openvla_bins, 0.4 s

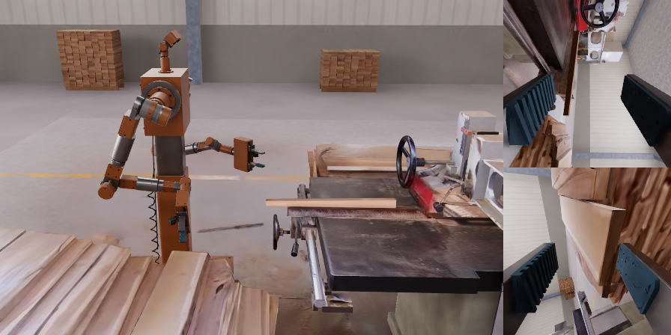R -261 251 1727, 6 66 -75, -2 75 66, 52. L 47 -39 2191, 76 23 -61, 1 -94 -34, 57. Base. Camera 841, 0 -94 -34

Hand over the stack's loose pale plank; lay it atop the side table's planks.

122 164 133 66 129 125 155 128 128 128 128 128 128 163 128 128 128
